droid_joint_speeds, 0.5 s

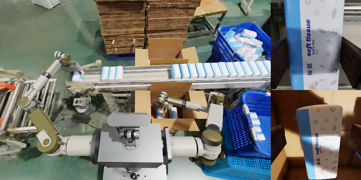R joints -34 62 -87 -120 -74 -116, 443 -233 -249, 0 0 -100, -1 -100 0, 84. L joints -1 44 -68 -89 78 -22, 658 508 42, 21 -5 -98, 0 -100 6, 55. Camera -143 -34 1091, 52 2 -86, 1 -100 -2

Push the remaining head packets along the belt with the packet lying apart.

[0.00, 0.00, 0.00, 0.00, 0.00, 0.00, 0.00, 0.00, 0.06, -0.07, 0.02, 0.01, -0.13, 0.51]
